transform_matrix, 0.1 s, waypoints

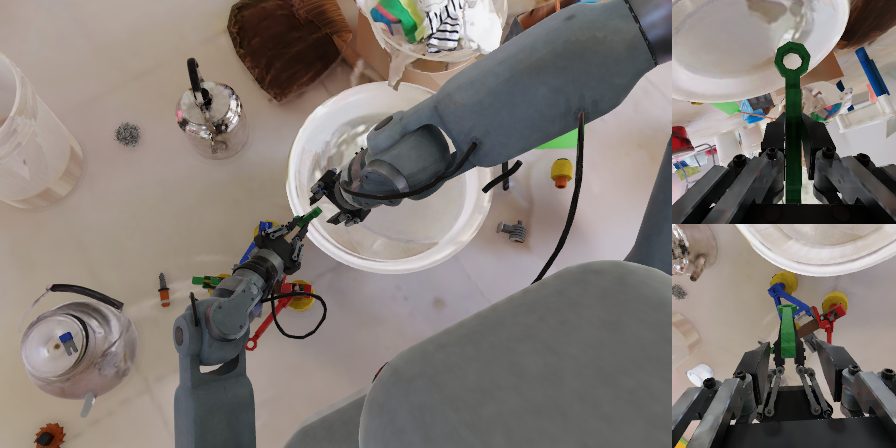R 372 -31 420, 24 30 -92, -87 -36 -34, 40. L 394 -3 348, 49 -69 -53, 87 36 34, 12. Camera 110 68 1198, 28 -14 -95, -44 -90 0
right matrix: 0.436 -0.866 0.243 0.372 -0.884 -0.362 0.296 -0.031 -0.169 -0.344 -0.924 0.420; gripper: 0.040
left matrix: 0.042 0.868 0.494 0.394 0.630 0.361 -0.688 -0.003 -0.775 0.341 -0.532 0.348; gripper: 0.012

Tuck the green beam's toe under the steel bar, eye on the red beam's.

right matrix: 0.434 -0.869 0.236 0.379 -0.883 -0.358 0.304 -0.025 -0.180 -0.340 -0.923 0.395; gripper: 0.030
left matrix: 0.043 0.867 0.496 0.394 0.630 0.362 -0.687 -0.002 -0.776 0.342 -0.530 0.348; gripper: 0.000
